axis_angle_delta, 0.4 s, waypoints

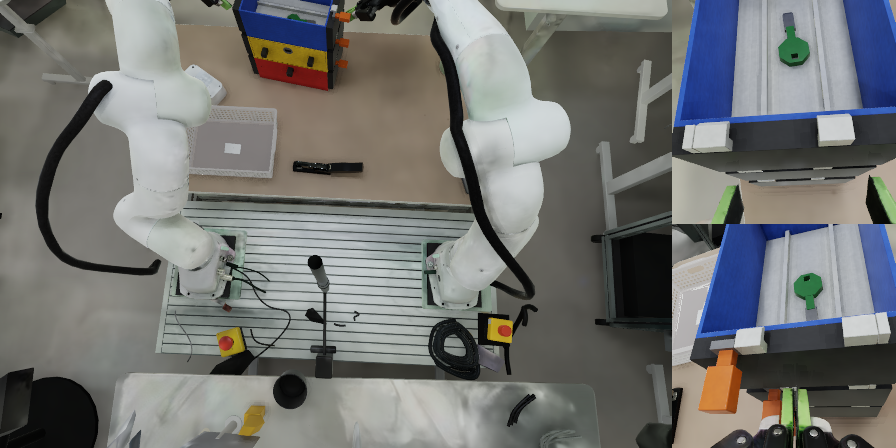R 601 -32 271, -4 78 -62, 95 -16 -26, 1. L 657 286 264, -11 -66 -74, -99 17 0, 82. Camera -173 -29 1164, 22 1 -98, 4 -100 0

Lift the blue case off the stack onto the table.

right position: 0.2 0.5 0.0; rotation: 0.87 -0.08 -0.49 0.3; gripper: 0.0
left position: 0.0 -0.2 0.0; rotation: -0.17 -0.03 -0.99 0.4
